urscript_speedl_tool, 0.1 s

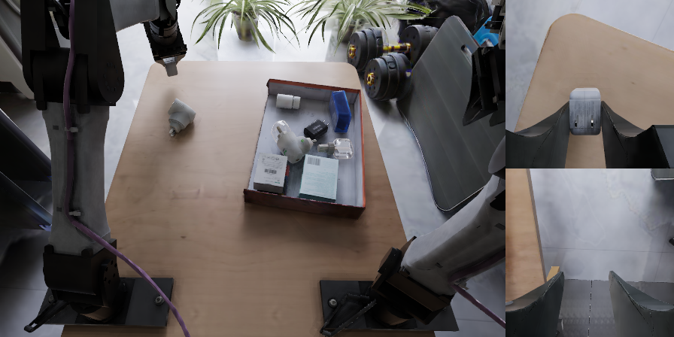R 393 376 374, 0 92 40, 100 0 -1, 44. L -220 478 684, -26 75 61, 94 4 35, 28. Camera 547, 0 82 58, 100 0 0

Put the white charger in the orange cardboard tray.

speedl(in_tool([0.000, 0.000, 0.000, 0.00, 0.00, 0.00]), a=5) # right
rq_move(123) # right
speedl(in_tool([-0.091, 0.238, -0.124, -0.30, 0.04, 0.32]), a=5) # left
rq_move(255) # left
